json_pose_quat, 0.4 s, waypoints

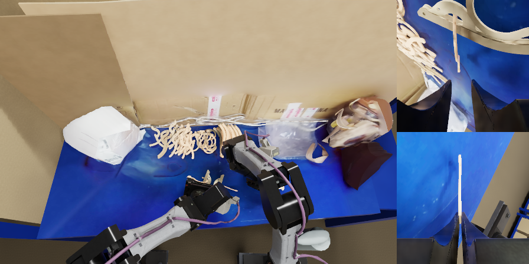R 243 -224 43, -15 -78 -61, -42 -50 75, 2. L 259 58 50, 61 -3 -79, -78 17 -60, 23. Camera 55 35 921, 42 0 -91, 3 -100 1
{"right": {"position": [0.243, -0.224, 0.043], "rotation": [0.443, 0.867, -0.227, 0.030], "gripper": 0.002}, "left": {"position": [0.259, 0.058, 0.050], "rotation": [0.237, -0.606, 0.727, -0.218], "gripper": 0.023}}

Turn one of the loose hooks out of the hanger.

{"right": {"position": [0.242, -0.229, 0.034], "rotation": [0.464, 0.860, -0.212, 0.023], "gripper": 0.000}, "left": {"position": [0.264, 0.060, 0.046], "rotation": [0.238, -0.605, 0.729, -0.214], "gripper": 0.022}}
